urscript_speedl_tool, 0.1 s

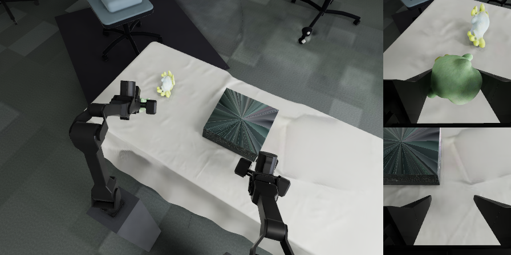R 269 897 337, 30 79 54, 87 0 -49, 86. L -237 924 674, 7 76 64, 99 0 -11, 71. Camera 996, 0 86 51, 100 0 0

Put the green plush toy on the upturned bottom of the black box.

speedl(in_tool([0.000, 0.000, 0.000, 0.00, 0.00, 0.00]), a=5) # right
rq_move(0) # right
speedl(in_tool([0.020, 0.034, 0.001, -0.05, 0.01, 0.06]), a=5) # left
rq_move(61) # left
